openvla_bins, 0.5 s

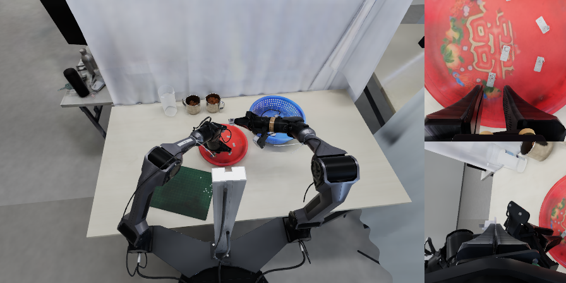R 103 -79 895, -86 -13 49, 42 36 83, 2. L 15 39 1063, 9 36 93, 92 33 -22, 26. Camera 972, 0 -53 -85

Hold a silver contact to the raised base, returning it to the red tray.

127 128 127 130 128 127 0 127 133 145 128 128 128 64
